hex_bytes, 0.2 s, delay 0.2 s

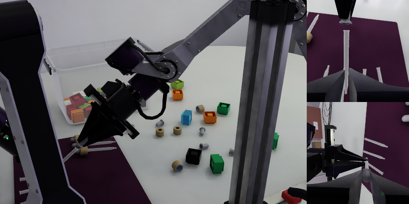R -142 418 643, -73 59 -34, 52 81 28, 10. L -207 462 609, 53 82 24, 43 -1 -91, 5. Camera 518, 0 46 89, 100 0 0

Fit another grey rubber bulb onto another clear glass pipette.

801805827800800800FFF800800800800800800FFF
